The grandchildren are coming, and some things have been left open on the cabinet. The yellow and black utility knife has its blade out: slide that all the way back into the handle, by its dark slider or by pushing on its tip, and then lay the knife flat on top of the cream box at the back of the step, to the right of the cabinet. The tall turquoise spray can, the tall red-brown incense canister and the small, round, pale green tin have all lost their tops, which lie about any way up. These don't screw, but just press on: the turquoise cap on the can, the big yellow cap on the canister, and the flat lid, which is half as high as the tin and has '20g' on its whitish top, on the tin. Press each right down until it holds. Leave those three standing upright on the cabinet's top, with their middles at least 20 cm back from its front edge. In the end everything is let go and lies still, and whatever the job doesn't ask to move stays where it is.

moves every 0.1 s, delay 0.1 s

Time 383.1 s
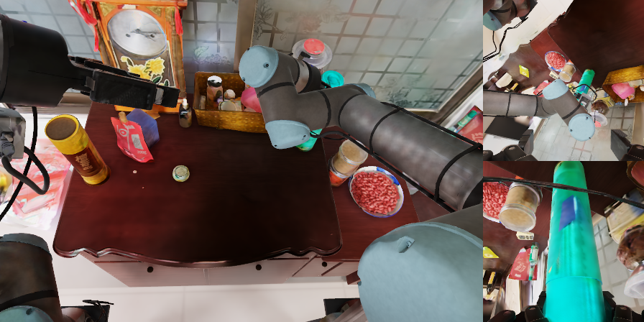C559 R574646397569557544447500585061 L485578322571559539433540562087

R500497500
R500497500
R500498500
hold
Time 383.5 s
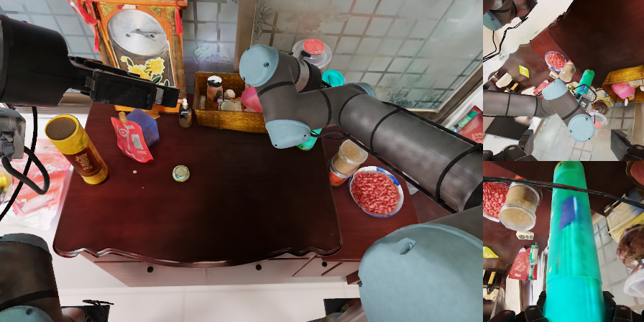C559 R574646397569557544447500585061 L485578322571559539433540562087

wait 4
R500505500
R500509500
R500511500
R501513500
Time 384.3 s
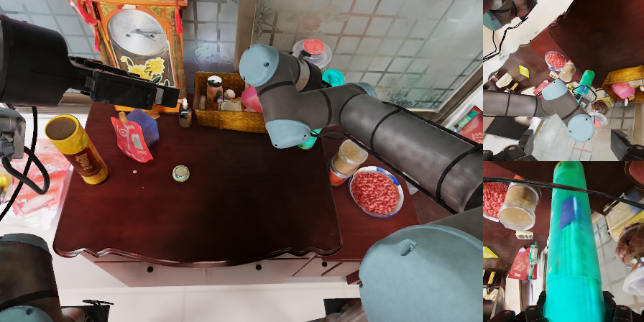C559 R574646397569557544447499585061 L485578322571559539433540562087

R501511500
R501510500
R501507500500500500519
R501506500500500500519
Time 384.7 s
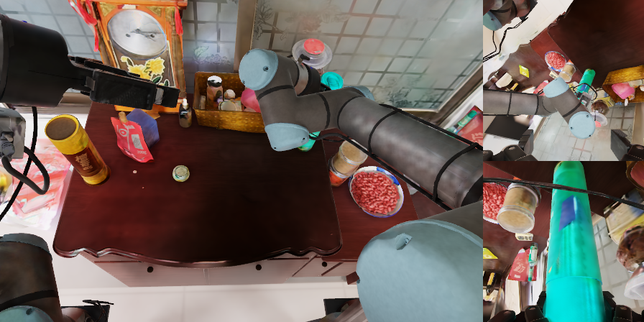C559 R574648397569557544447499585061 L485578322571559539433540562087

R501504500499500500519
R501504500499500500519
R501503500499500500519
R501503500
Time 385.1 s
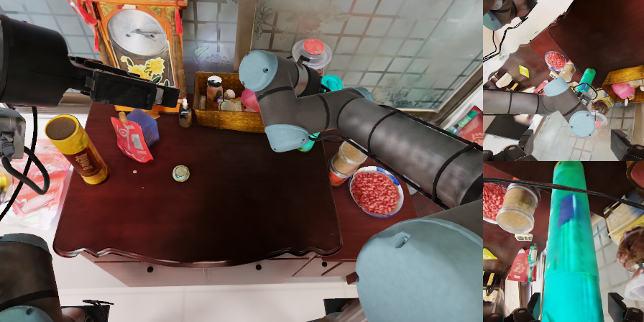C559 R574648397569557544447499585078 L485578322571559539433540562087

R492497495
R484490489
R470477480500500500505
R458464472501500500505
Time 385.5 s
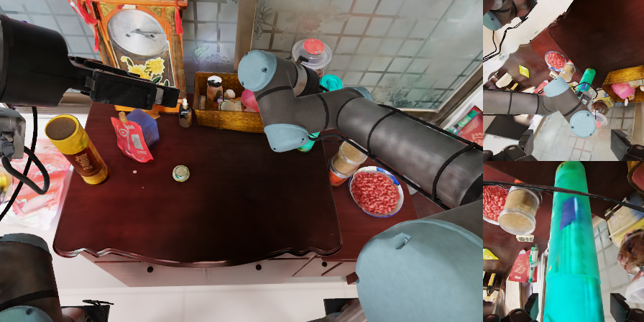C559 R573648396569557544447500585081 L485578322571559539433540562087

R466450476500501503507
R478439482499502506507
R500433494497504513500
R518429504495506519500
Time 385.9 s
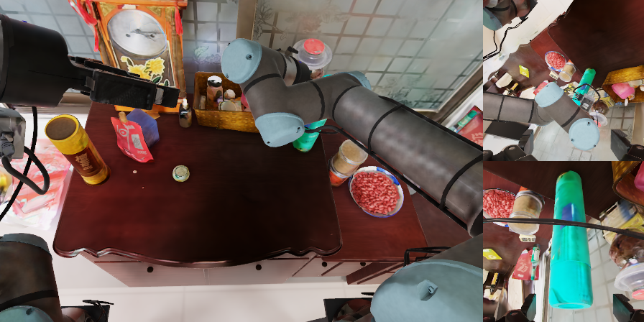C559 R565638391569559543447499585086 L485578322571559539433540562087

R531429512494508523500
R539429516493508526500
R537437515494507523500
R533446513495506520500
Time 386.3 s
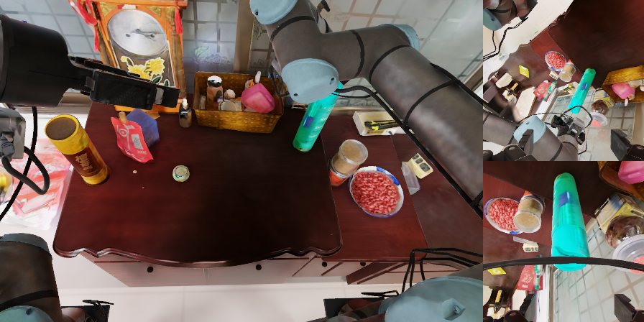C559 R571622393559572536453495588088 L485578322571559539433540562087

R523462508497504514500
R514475505498503509500
R507485502499502505500
R503492501
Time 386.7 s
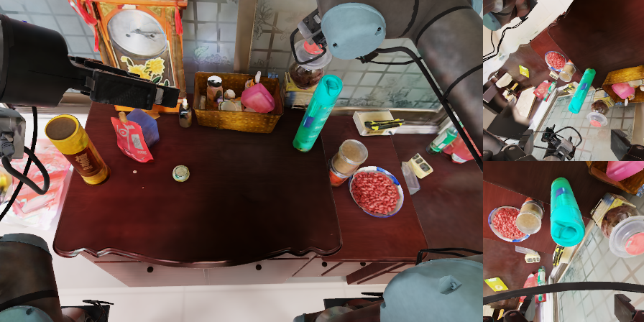C559 R577612396550580531458491590088 L485578322571559539433540562087

R501495500
R501497500
hold
hold
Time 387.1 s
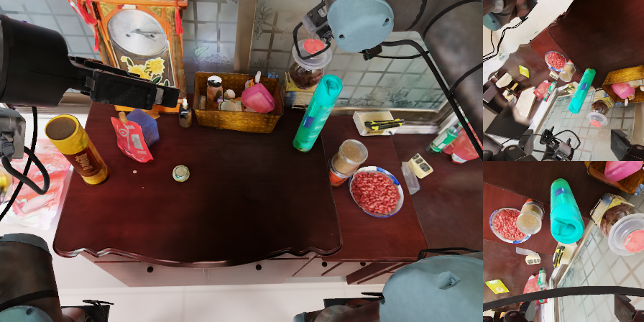C559 R578611396549581531458491591088 L485578322571559539433540562087

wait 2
R503508507499500501500
R514530524497501504500
R533564548493503508500
R558604573488506514500
R552594564489505513500
